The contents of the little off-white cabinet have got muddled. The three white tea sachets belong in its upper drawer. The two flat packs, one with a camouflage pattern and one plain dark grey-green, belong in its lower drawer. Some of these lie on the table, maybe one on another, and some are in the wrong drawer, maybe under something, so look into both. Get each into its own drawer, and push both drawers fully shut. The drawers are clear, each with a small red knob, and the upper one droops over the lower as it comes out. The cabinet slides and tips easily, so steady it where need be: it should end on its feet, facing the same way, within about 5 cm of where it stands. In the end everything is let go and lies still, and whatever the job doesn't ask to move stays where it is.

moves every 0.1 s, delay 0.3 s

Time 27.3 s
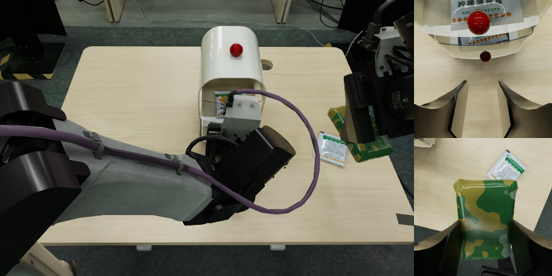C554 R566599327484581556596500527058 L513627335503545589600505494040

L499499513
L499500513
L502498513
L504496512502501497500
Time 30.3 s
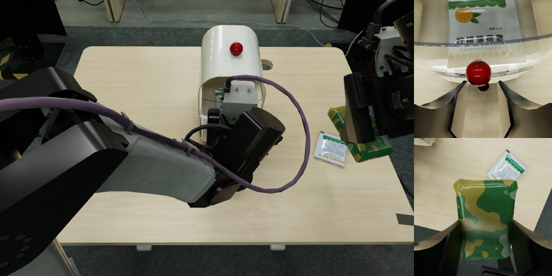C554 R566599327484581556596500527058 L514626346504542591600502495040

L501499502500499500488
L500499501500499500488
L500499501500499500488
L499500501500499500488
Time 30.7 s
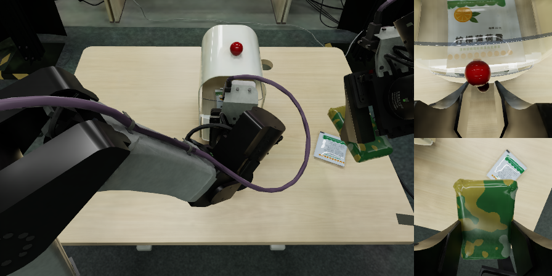C554 R566599327484581556596500527058 L514627346504542591600502495025

L499500501500499500490
L499500501500499500491
L499500501500499500494
L499500501500499500494
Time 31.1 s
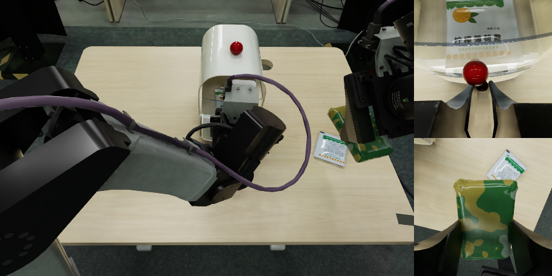C554 R566599327484581556596500527058 L515626346504542591600502495016

L498501490497499500504
L498502480494499500500
L497502471492499501500
L494503463489499501500
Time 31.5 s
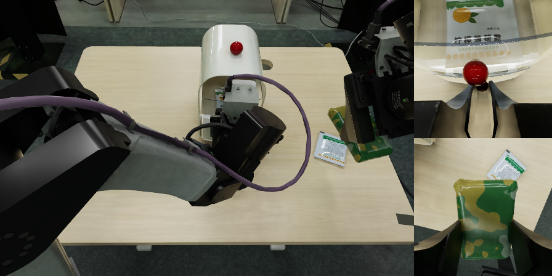C554 R566599327484581556596500527058 L515626346504542591600502495016

L493503452491499502500
L493503446493500502500
L493503454496500502500
L491502453497499502500
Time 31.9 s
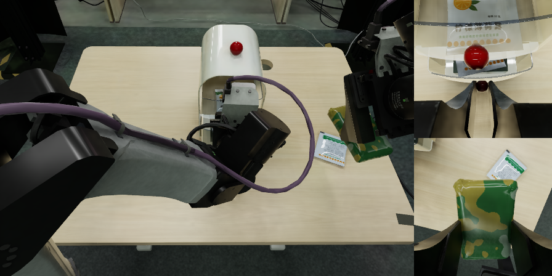C554 R566599327484581556596500527058 L515627340503547588600501496016

L490502452
L489502457
L488502455
L487501454
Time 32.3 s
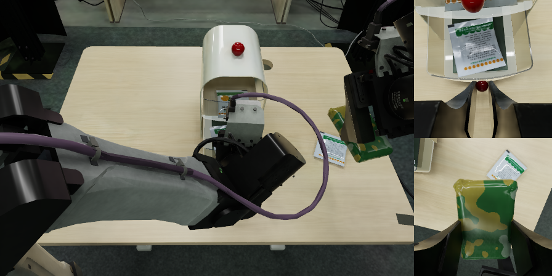C554 R566599327484581556596500527058 L516627329504550587600501495016

L487501462
L486501466
L486500470
L486500477
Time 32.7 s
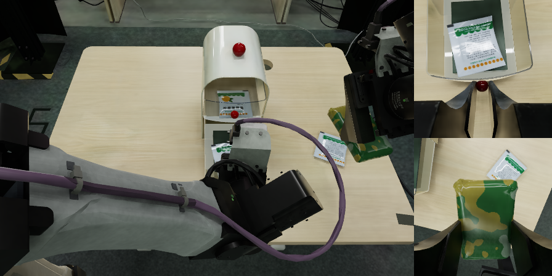C554 R566599327484581556596500527058 L517627315504550586600501495016

L487499485
L487498491
L488497492
L488497493500500503519
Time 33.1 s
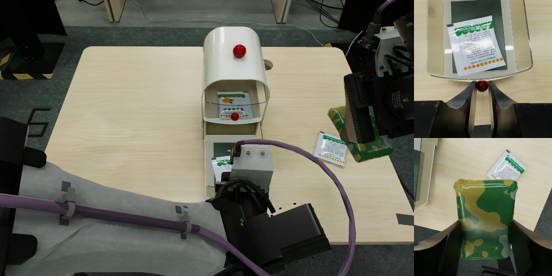C554 R566599327484581556596500527058 L517627310504550586600500495016

L488497493500500503519
L489497493500500503514
L490497493
L490496493
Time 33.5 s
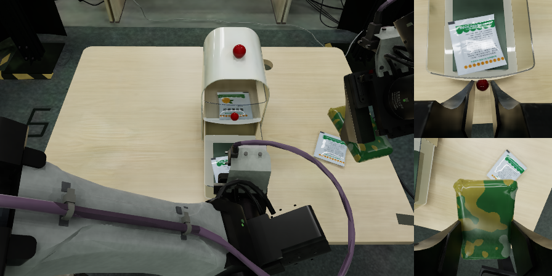C554 R566599327484581556596500527058 L516627310503551586600500497034

L491496494
L492481487497501503508
L492466480493500502508
L493454489486499502520
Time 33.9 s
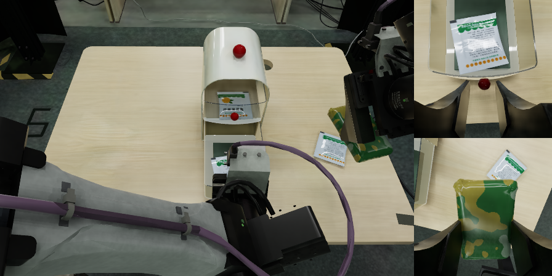C554 R566599327484581556596500527058 L516628310502551586600500497034

L489453501480498503515
L481470516476498506524
L475487522475500510515
L477500514477503511510
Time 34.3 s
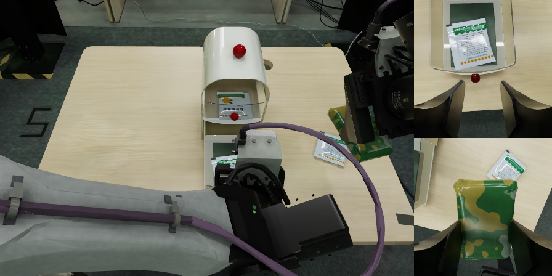C554 R566599327484581556596500527058 L521614309506558581600493498057

L485507506480506510516
L490511502482506509515
L490511502485505508509
L491508502488504507500
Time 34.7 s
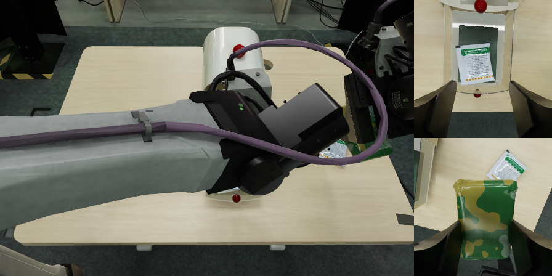C554 R566599327484581556596500527058 L517608320501572570600494504078

L491506500490504506500
L492506498491503506500
L491506498491502506500
L492506498491502505500
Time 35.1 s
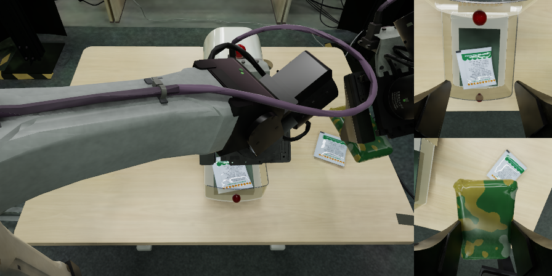C554 R566599327484581556596500527058 L517609324501578562600497502086

L491505499491502505500
L491505497492502505500
L491505494494502505500
L491506491495502505500
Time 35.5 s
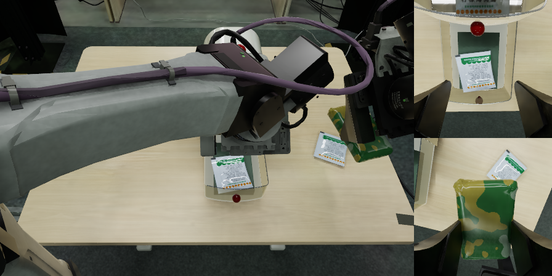C554 R566599327484581556596500527058 L517609327501581559600497502086

L491506490495502505500
L491506490495501505500
L491506490495501505500
L491505491496501505500
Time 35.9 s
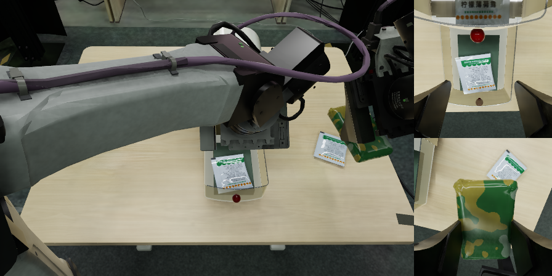C554 R566599327484581556596500527058 L517609328501582557600497501086

L491505491496501505500
L491505491496501505500
L491505491496501505500
L491505491496501505500
L491505491496501505500
L493504492497501504500
L495503494498500503500
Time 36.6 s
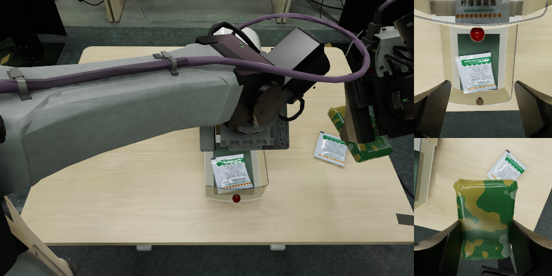C554 R566599327484581556596500527058 L517609328501583556600498501086

L497502496
L498502497
L499501498
L499501498
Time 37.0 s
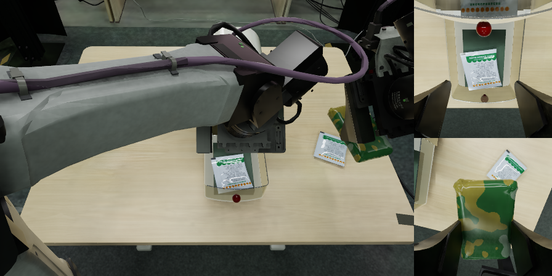C554 R566599327484581556596500527058 L515610326499584554600501501086

L500501498
L500501498
L500501498
L500501498
L500501498
L500501498
hold
L500515496500495500494
L500527495501491500494
L499528495502491501492
L500530497502493501500
L502525502504495499500
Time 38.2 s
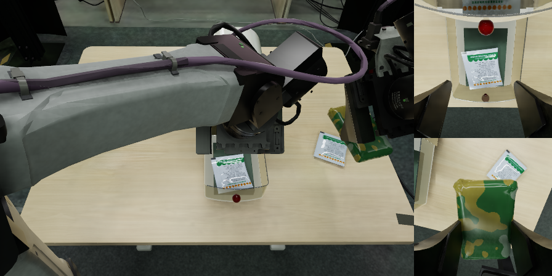C554 R566599327484581556596500527058 L514612326497585553600501503081

L502520505505496498500
L502519505504497499500
L502517505504498499500
L502516504504498499500
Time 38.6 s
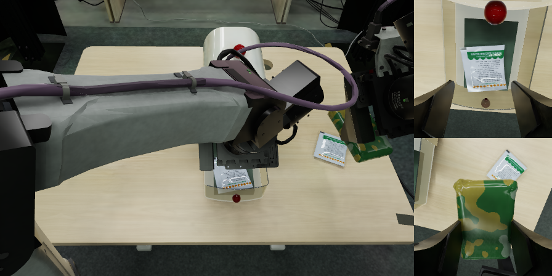C554 R566599327484581556596500527058 L514620324493585552600503508077

L500516503504499500500
L500512503504499500500
L500512503504499500500
L500512503503499500500
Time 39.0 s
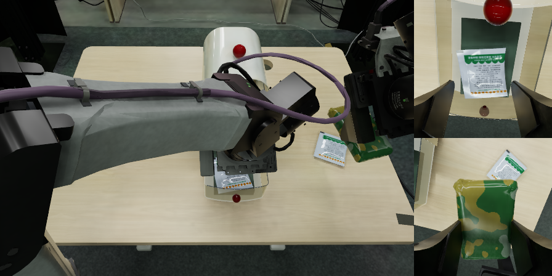C554 R566599327484581556596500527058 L514624324493585552600503508077

L500514502503499500500
L499512502503499500500
L499509502503499500500
L499506502503499500500
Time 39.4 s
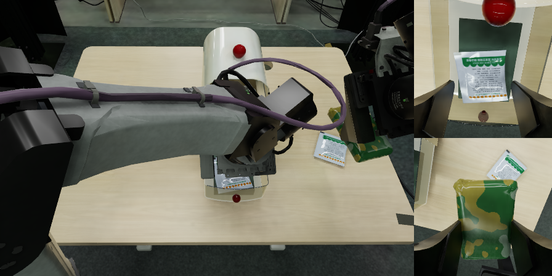C554 R566599327484581556596500527058 L515626325494585553600502508077

L499505502
L498506501
L498506501
L498506501
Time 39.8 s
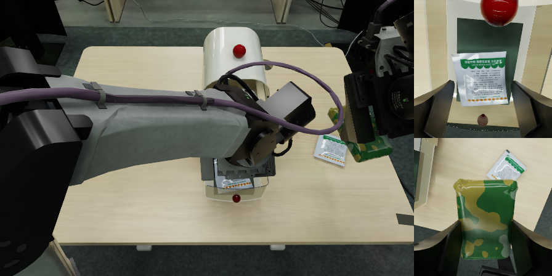C554 R566599327484581556596500527058 L515628325494585553600501508077

L498505501
L498505501
L498506501
L498505501
L498505501
L498505501
L498505501
L498505501
L498505500
L499503500
hold
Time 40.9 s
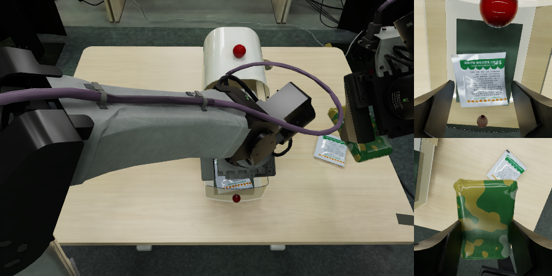C554 R566599327484581556596500527058 L515628325494584554600501508077

hold
hold
hold
L499501500500500500494
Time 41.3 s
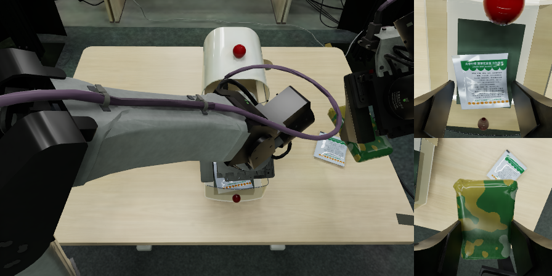C554 R566599327484581556596500527058 L514629325494583555600502509077

L499502500500500501494
L499502500500500501488
L499502499500500501488
L498502499499500501488
L498502499499500501488
L498502499499500501494
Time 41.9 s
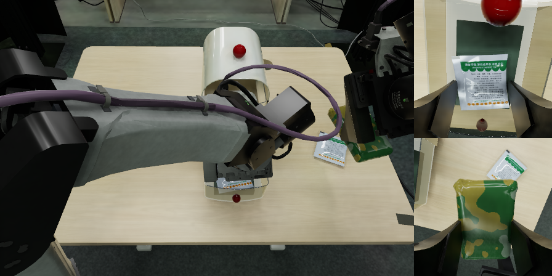C554 R566599327484581556596500527058 L515629325494583555600501509067

L498502499499500501494
L499487499497503501494
L501472499496506501504
L503457499494508500500
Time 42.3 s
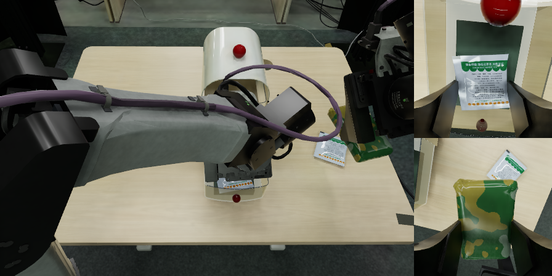C554 R566599327484581556596500527058 L515629325494583556600501509065

L505460499495508499500
L502457491495507499500
L496456482495505500500
L496447477496504499500
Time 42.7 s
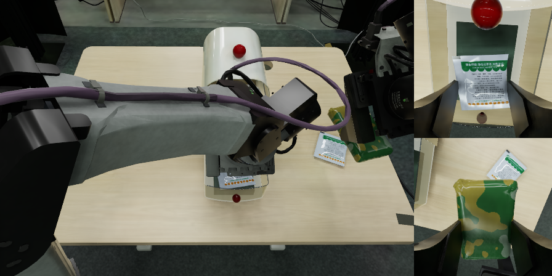C554 R566599327484581556596500527058 L517623326496584555600502505065

L485445480499505497500
L473450482500507496500
L464460485501507497500
R487501498499502500500 L457472490500508499500
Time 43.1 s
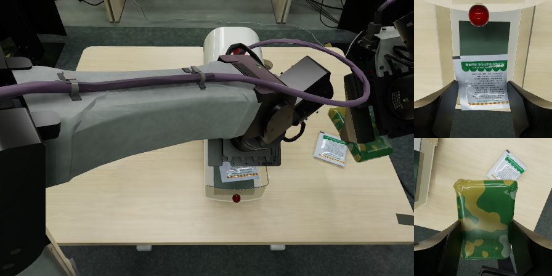C554 R566599327484581556596500527058 L516615324495585553600505503065

R473503496499504499500 L452482497499508501500
R463504495498506499500 L450485501498509501500
R475506498498507499500 L466487499498509499500
R479507499497510498500 L470485499499511498500
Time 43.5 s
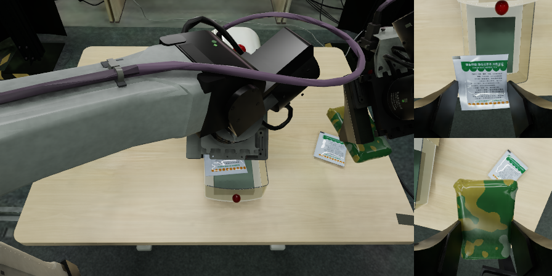C554 R564599326484581556596501527058 L507604321500583556600502498065

R477506498497511498500 L469485500500512497500
R466506497497510498500 L461484503501512497500
R477508497498509497500 L473483502502510496500
R480509497498510497500 L477482503503512496500
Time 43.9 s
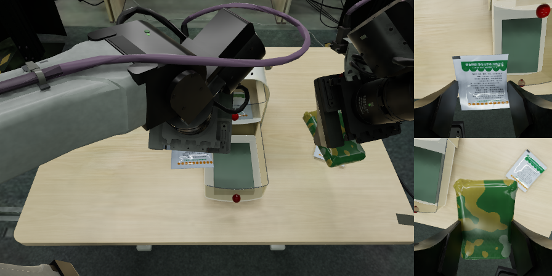C554 R552599325485582556597502524058 L492602322499584554600505494065

R478509497498511496500 L475484503503513496500
R469509496497510496500 L465484505503513496500
R478510497497508496500 L476483504504511495500
R481511496497509496500 L479482504504514495500
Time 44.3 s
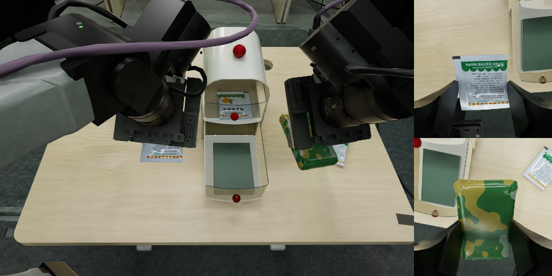C554 R542600323487583555598503519058 L482600323502584554599505490065

R481510496497510495500 L478483504504515495500
R474509495498510495500 L472482505504514495500
R480512495498508495500 L479481503505513496500
R488513496497508494500 L495483500505513496500
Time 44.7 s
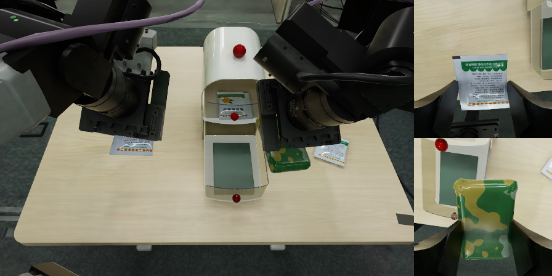C554 R530600322490584554599504513058 L469598326504584553599504485065

R492512497497508494500 L505484499505512496500
R491511499498507494500 L507484498505509495500
R492512497498506494500 L506484499505506495500
R496513497498505493500 L505484499505505495500
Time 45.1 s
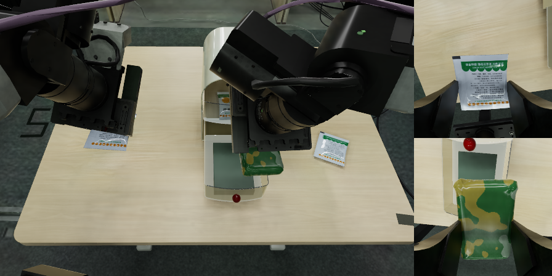C554 R521601320492584553600505507058 L462597327507584553598504480065

R498512498498504493500 L504484499505504496500
R499512499499504493500 L504484499505504496500
R500512499499504493500 L504483499506504496500
R499513498499503493500 L504484499505504496500
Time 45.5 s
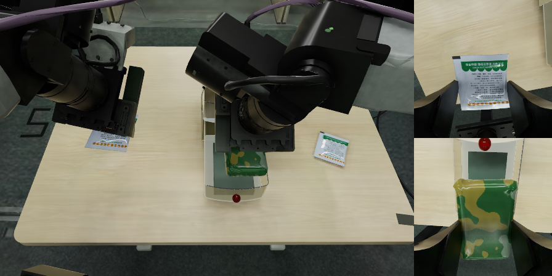C554 R516601319493585552600506504058 L463597327509584553597504477065

R500513499499503493500 L504484499505504496500
R503513499499502493500 L504484499505503496500
R506512500499502493500 L504484499505503496500
R507512501499502493500 L504484499505503496500
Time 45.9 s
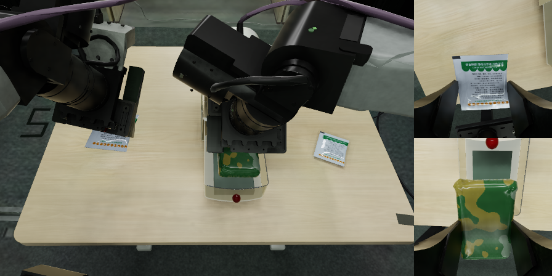C554 R513601319494585552600506502058 L463597327509584553597504477065

R507512501499502493500 L504484499505503496500
R507512501499502493500 L504484499505503496500
R507512501499502493500 L503485499505503496500
R507512501499501493500 L502487500504503497500
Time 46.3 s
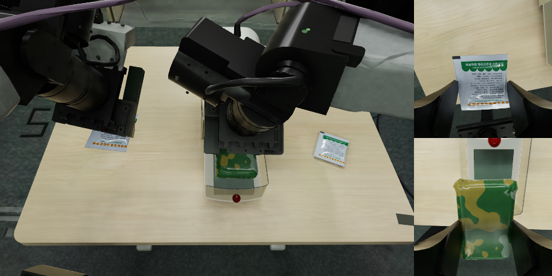C554 R513601319495585552600506501058 L463597327509584553597504477065

R506512501499501493500 L502492501502502498500
R506512501499501493500 L502496501
R506512501499501493500 L501497501
R506512501499501493500 L501497501
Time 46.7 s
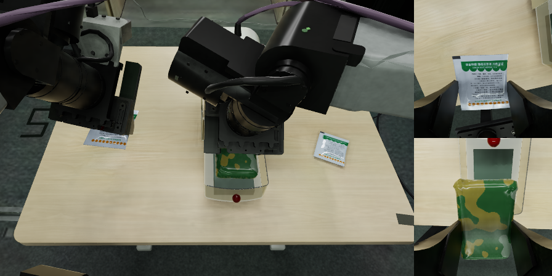C554 R513601318495585552600505501058 L463594326513582556597502475065

R507513501499501493500 L501497502
R506511501499501494500 L501497502
R506508501500501495500 L501497502
R506508501500501495500 L501497502
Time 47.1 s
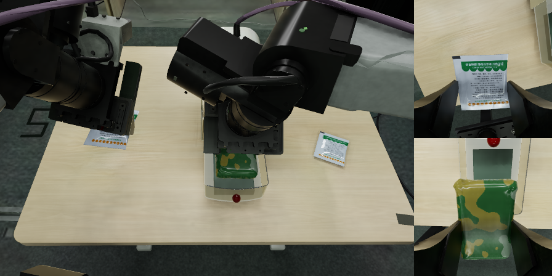C554 R513602319496586551600504501058 L464594326513582556597502475065

R506508501500501495500 L501497502
R505508501500501495500 L501497502
R505508501500501495500 L501497502
R505508501500501496500 L500499501
R505508500500501496500
R505508500500501496500
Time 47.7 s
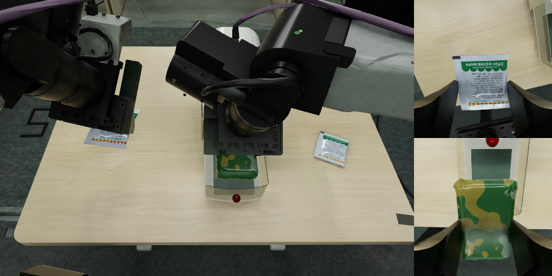C554 R514602319497586552600503501058 L464593327514582556597501475065

R505508500500501496500
R505508500500501496500
R505508500499501496500
R505508500499500496500
R504508500499500496500
R504506500499500496500
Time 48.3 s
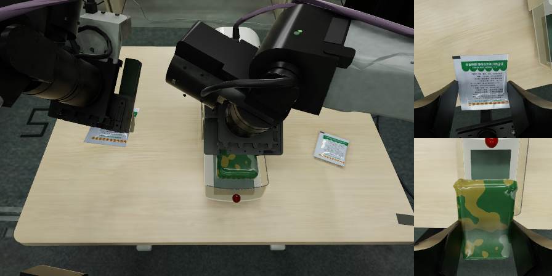C554 R514602319497585552600503500058 L464593327514581556597501474065

R504506500499500496500
R504506500499500497500
R503504500
R503503500
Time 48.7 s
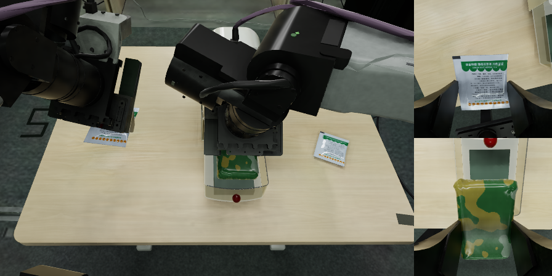C554 R514603319499586552600501500058 L464593327514581556597501474065

R503503500
R504515509
R505527518501500498500
R506529518
R504533521503500499500
R499534522505499500500
R498537518507498500500
